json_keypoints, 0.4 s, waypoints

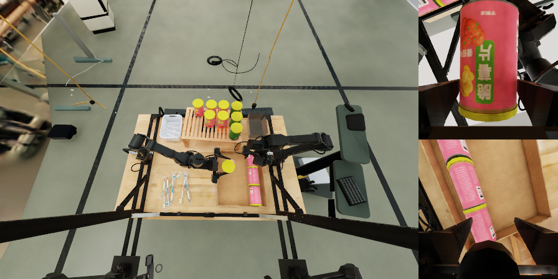R -35 -267 121, -20 24 -95, 32 93 17, 79. L -103 -102 244, -3 -99 -14, 94 -7 33, 69. Camera -287 -8 1014, 40 2 -91, 1 -100 -1
{"right": {"points": [-10.9, -296.0, 235.3, -50.8, -312.8, 113.0, -18.9, -220.8, 129.8]}, "left": {"points": [-100.1, 16.7, 261.8, -61.3, -105.3, 259.0, -145.2, -98.8, 230.0]}}

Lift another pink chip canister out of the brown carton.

{"right": {"points": [-2.1, -292.4, 225.4, -10.3, -336.6, 103.5, -3.5, -237.2, 107.8]}, "left": {"points": [-121.5, 30.9, 291.9, -43.0, -65.6, 270.1, -116.5, -91.2, 259.9]}}
